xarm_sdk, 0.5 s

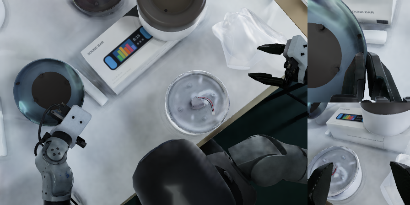R 148 -303 228, 72 54 -43, 51 -84 -19, 67. L 314 110 117, 46 -55 -70, -88 -35 -31, 3. Camera 109 17 987, 13 -9 -99, -57 -82 0
right.set_servo_cartesian([147.5, -302.6, 228.5, -155.6, -61.9, 9.5])
right.set_gripper_position(700)
left.set_servo_cartesian([313.8, 109.8, 117.5, -155.9, -40.3, -84.7])
left.set_gripper_position(36)

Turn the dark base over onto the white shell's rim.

right.set_servo_cartesian([147.5, -302.9, 228.2, -155.1, -62.1, 9.1])
right.set_gripper_position(687)
left.set_servo_cartesian([313.7, 40.1, 147.6, -124.3, -40.5, -112.4])
left.set_gripper_position(0)
